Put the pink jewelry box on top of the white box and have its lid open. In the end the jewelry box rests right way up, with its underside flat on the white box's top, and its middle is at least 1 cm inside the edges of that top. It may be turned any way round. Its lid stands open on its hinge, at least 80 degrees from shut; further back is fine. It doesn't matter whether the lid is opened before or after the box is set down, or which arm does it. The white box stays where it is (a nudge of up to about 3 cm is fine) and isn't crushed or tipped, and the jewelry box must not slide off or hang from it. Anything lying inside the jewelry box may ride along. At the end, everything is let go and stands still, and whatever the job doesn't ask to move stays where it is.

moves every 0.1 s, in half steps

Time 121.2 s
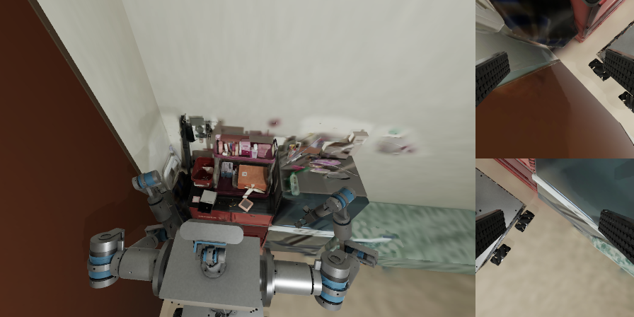C550 R595767356497598522583491554092e634742313 L398778390504596527566518427093e421754333

R496502502500502500500e496502502
R483508509498508504500e487506507
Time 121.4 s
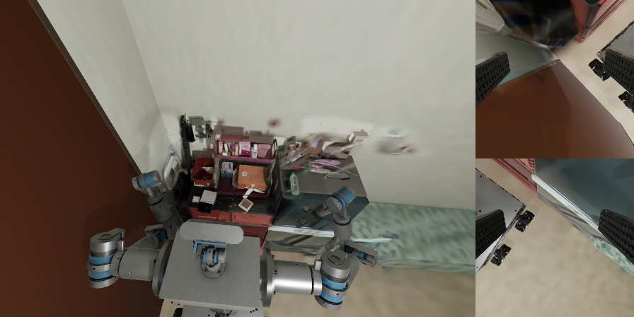C550 R595767356497598522584491553092e633742314 L398778390504596527566518427093e421754333

R467514519497514508500e475512516
R450520528495520510500e464516525
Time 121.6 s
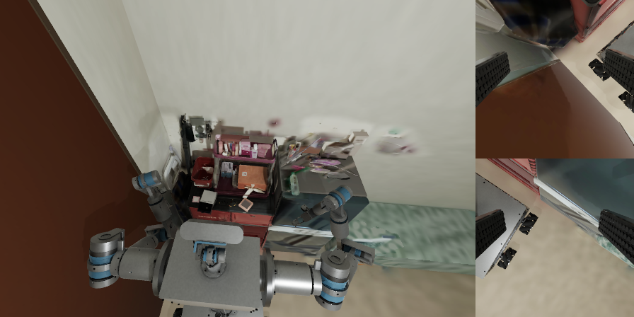C550 R591769358495598521588494547092e630744316 L398778390504596527566518427093e421754333

R436526533493528511500e452516532
R425530538491532511500e441518537
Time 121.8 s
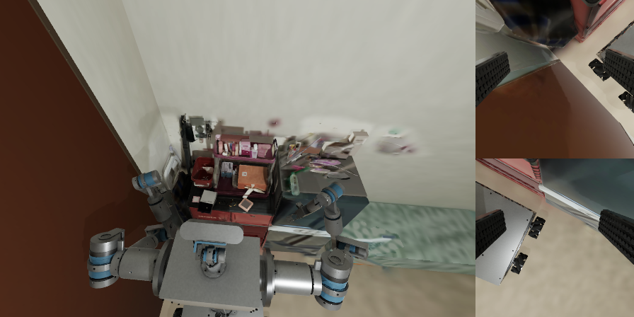C550 R587771361494598519592498539092e627745318 L398778390504596527566518427093e421754333

R415534539489534511500e431518539
R405538539489538509500e423518540
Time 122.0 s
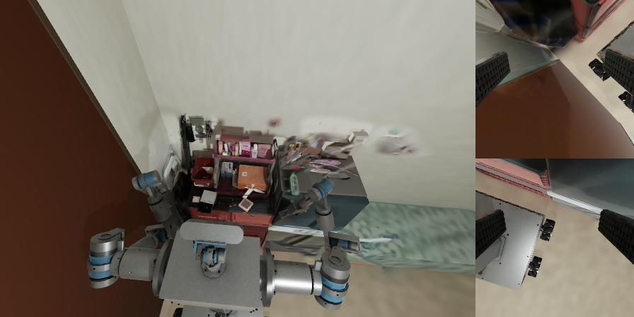C550 R576775366493599515597504523092e618747324 L398778390504596527566518427093e421754333

R399538538490540505500e415516541
R394538536492542501500e409512539
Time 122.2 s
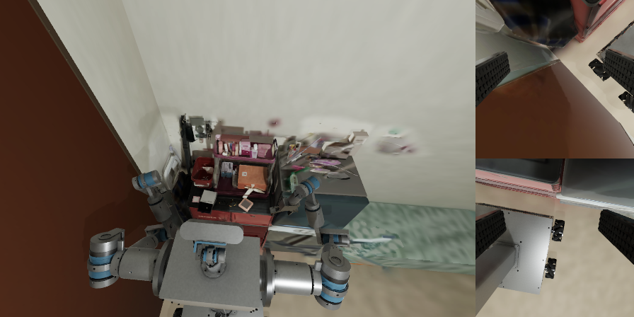C550 R566779370494599513600505506092e609748328 L398778390504596527566518427093e421754333

R392540532494542498500e404508535
R392538528498542494500e402504530
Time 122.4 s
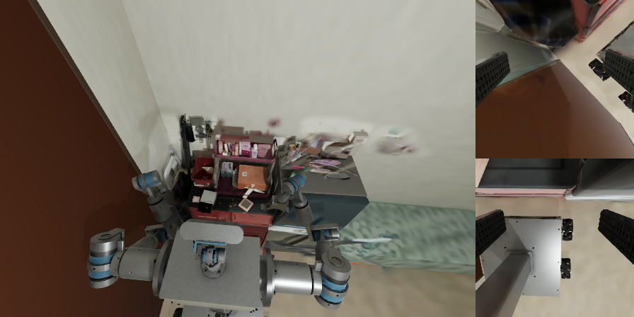C550 R555783373497599512599504489092e599749331 L398778390504596527566518427093e421754333

R396534524499540492500e402500526
R401528522503538492500e403496522
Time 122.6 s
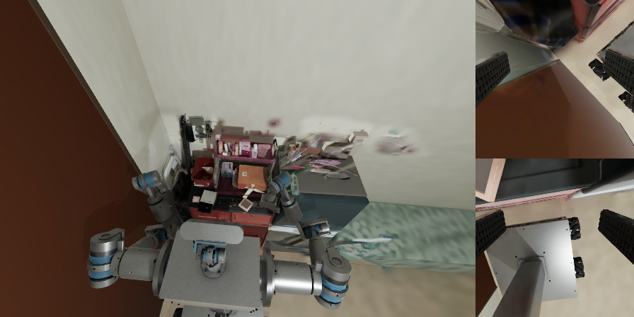C550 R544786376502599512596501473092e589748334 L398778390504596527566518427093e421754333

R407524517509536489500e407494515
R415518515513534489500e413492511
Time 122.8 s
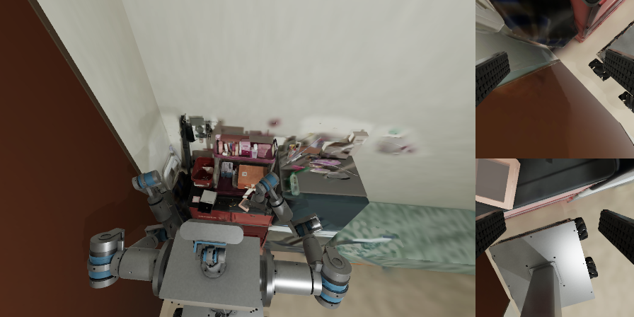C550 R535788378509598516591498459092e580748336 L398778390504596527566518427093e421754333

R423512514515530489500e420490506
R433508513515526491500e428488502
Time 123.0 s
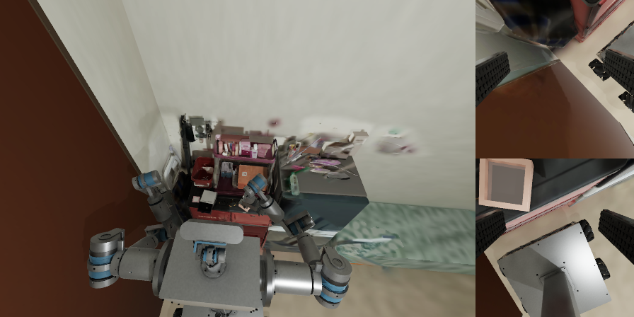C550 R530789379513597519587498451092e574747336 L398778390504596527566518427093e421754333

R443504512515520493500e440490499
R455502510514516495500e452492498
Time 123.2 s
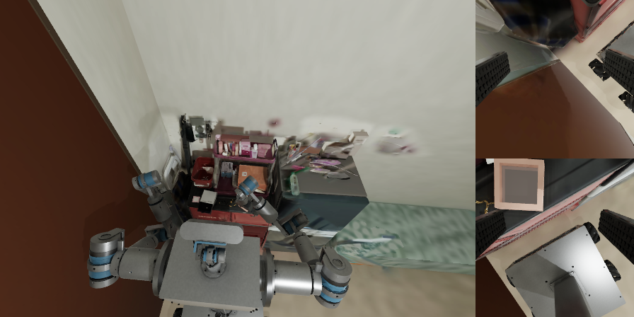C550 R523789381518595524582499443092e566745337 L398778390504596527566518427093e421754333

R466502507510512495500e464494497
R480502504506506498500e478498498
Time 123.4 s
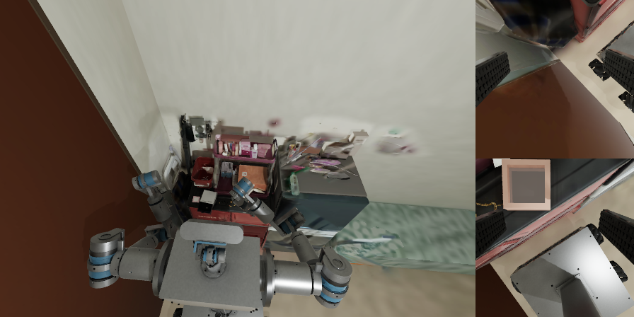C550 R520789381521594526580499439092e563744337 L398778390504596527566518427093e421754333

R490502501e492500497
R496502498
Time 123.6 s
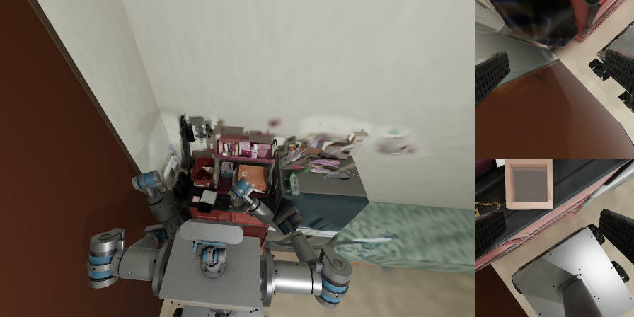C550 R520789381521594527579500439092e562744336 L398778390504596527566518427093e421754333

hold
R498504498
R496504498
R498504498
hold
R498516522e500502498
R502552572e504504498
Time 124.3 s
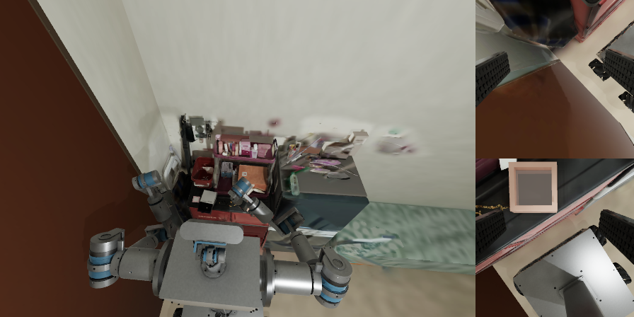C550 R519790383521594527579500439092e562744336 L398778390504596527566518427093e421754333

R512580603e508506495
R518570583e508506495
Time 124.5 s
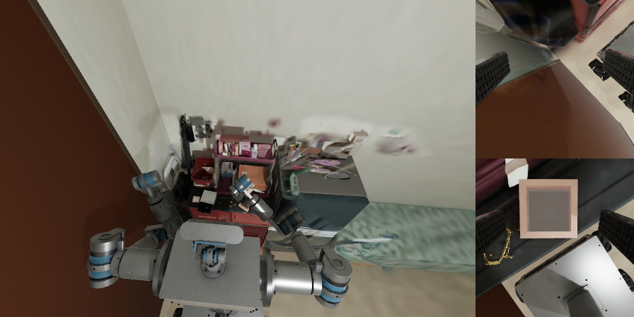C550 R520798395521594527580500440092e563745336 L398778390504596527566518427093e421754333

R511532535e504504496
R502508506
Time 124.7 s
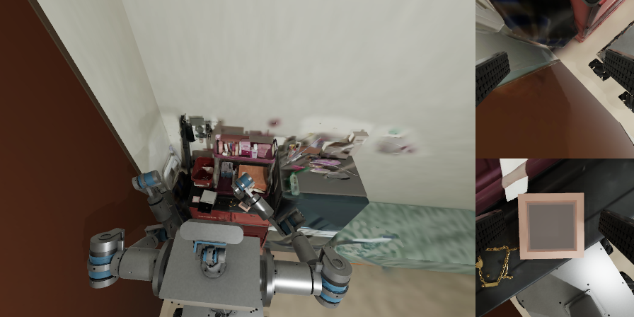C550 R523802399521594527579500439092e564745336 L398778390504596527566518427093e421754333

R498502500
hold
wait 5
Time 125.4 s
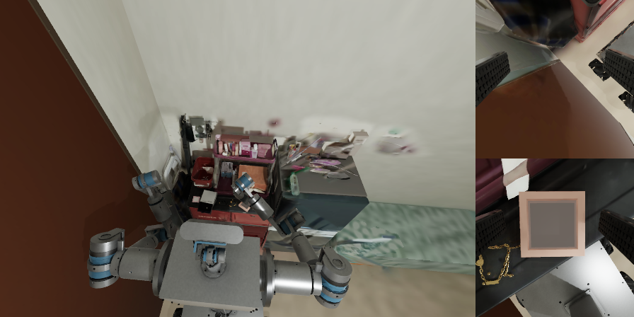C550 R522802399521594527579500439092e563745336 L398778390504596527566518427093e421754333

R500502498500498500486
R500504498500498500486
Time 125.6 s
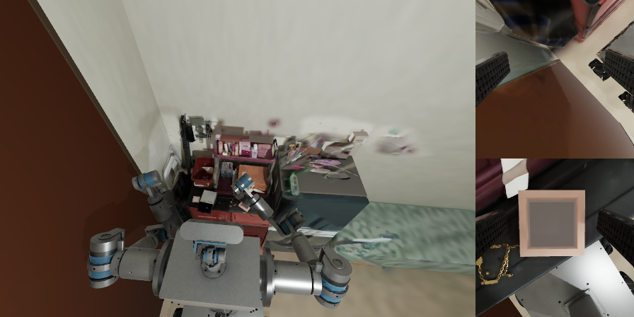C550 R522802399521594527579500439084e563745336 L398778390504596527566518427093e421754333

R498504498500498500489
R498504498
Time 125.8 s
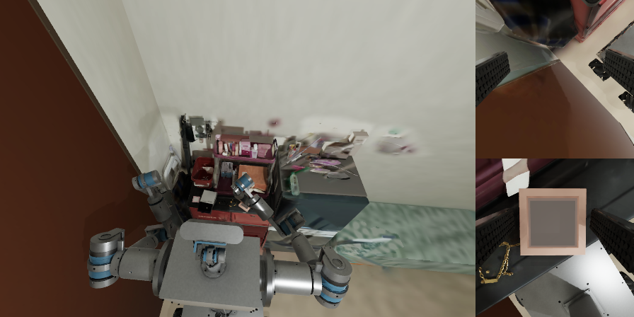C550 R522803399521594527580500440078e563745336 L398778390504596527566518427093e421754333

R498504498
R498506498
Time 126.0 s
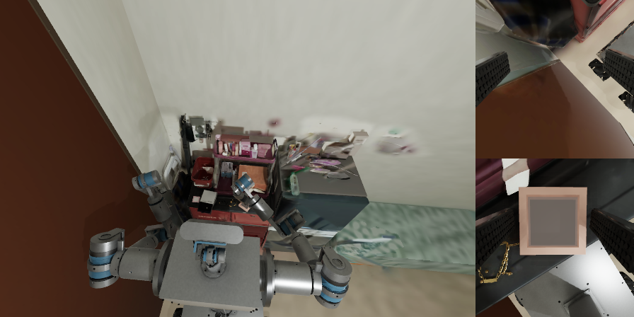C550 R522803399521594527580500440078e563746335 L398778390504596527566518427093e421754333

hold
Re495506492
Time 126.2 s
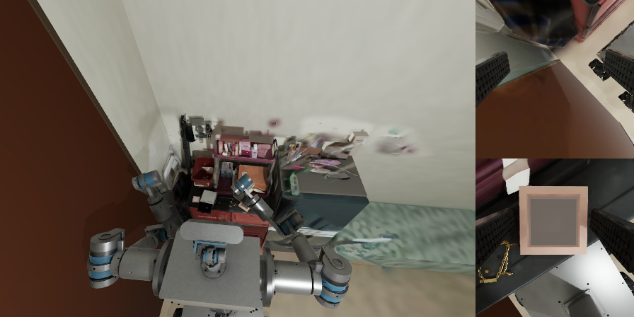C550 R522803399521594527580500440078e563746335 L398778390504596527566518427093e421754333

Re495506492
hold
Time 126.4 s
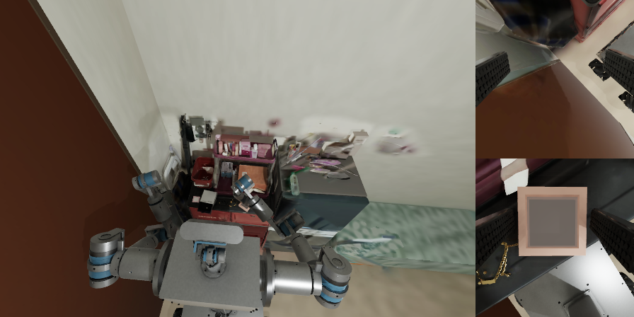C550 R522804399521594527580500440078e563746335 L398778390504596527566518427093e421754333

hold
hold
R500500500500498500493
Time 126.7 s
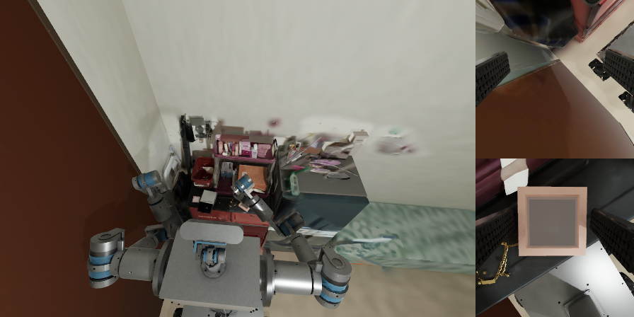C550 R522804399521594527580500440077e563746335 L398778390504596527566518427093e421754333

R500500500500498500493
R502500500500500500486
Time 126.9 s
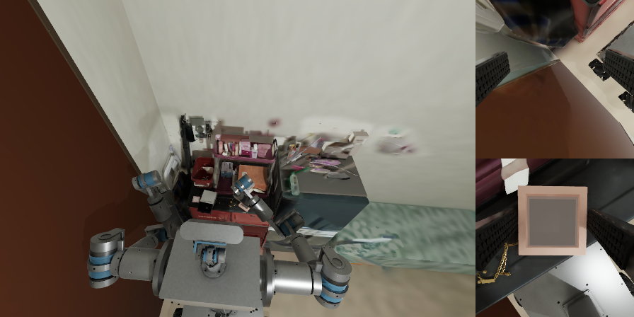C550 R522804399521594527580500441071e563747334 L398778390504596527566518427093e421754333

R500500500500500500486
R500500500500500500486
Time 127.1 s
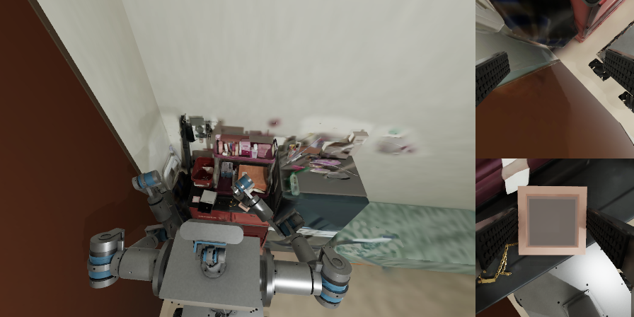C550 R522803399521594527580500441069e563747334 L398778390504596527566518427093e421754333

R500500500500500500486
R500500500500500500493
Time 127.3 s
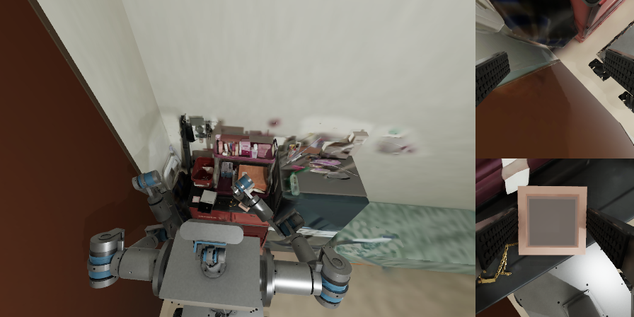C550 R522803399521594527580500441069e563747334 L398778390504596527566518427093e421754333

R500500500500500500493
R500500500500500500493
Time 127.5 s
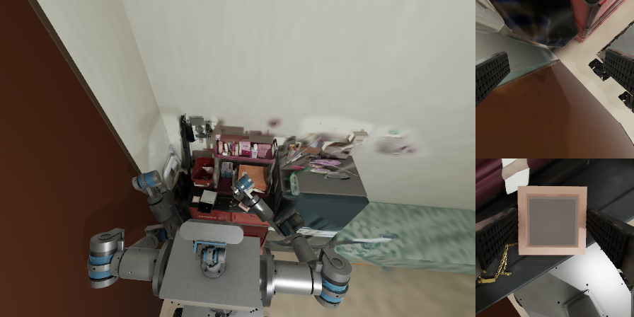C550 R522803399521594527580500441069e563746335 L398778390504596527566518427093e421754333

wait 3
R498480500500502502490
R498460500
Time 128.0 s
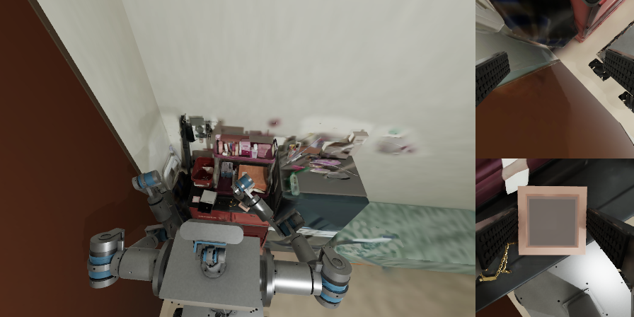C550 R522801398520594527580500440069e562746335 L398778390504596527566518427093e421754333

R484444499497514510490
R472432498494526521490
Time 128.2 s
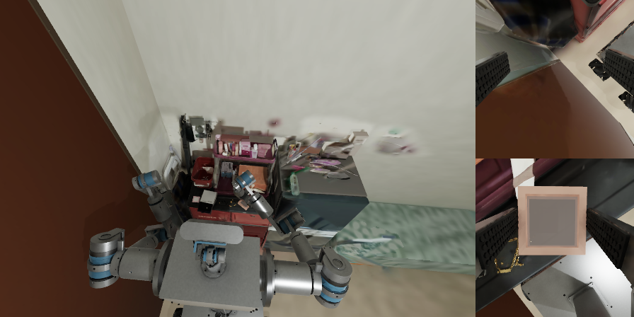C550 R520795398517595525576503435069e561743337 L398778390504596527566518427093e421754333

R456436497494528525490
R445444494494528523490
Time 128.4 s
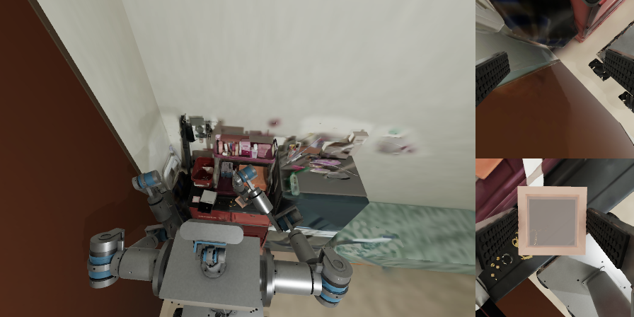C550 R515788398511597521567508427069e558739339 L398778390504596527566518427093e421754333

R463470495497516512490
R488490499
